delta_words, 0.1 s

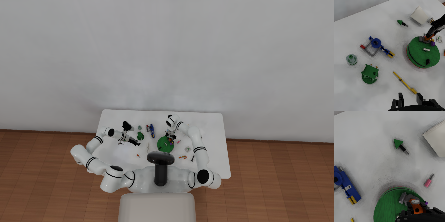R 48 1373 535, -1 100 0, 95 1 -33, 22. L -218 1321 480, 45 89 10, 68 -26 -69, 31. Camera 1473, 1 86 50, 100 -1 0

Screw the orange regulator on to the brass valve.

R left 1 down 1 near 1 cw 24 close 13 L right 0 close 1
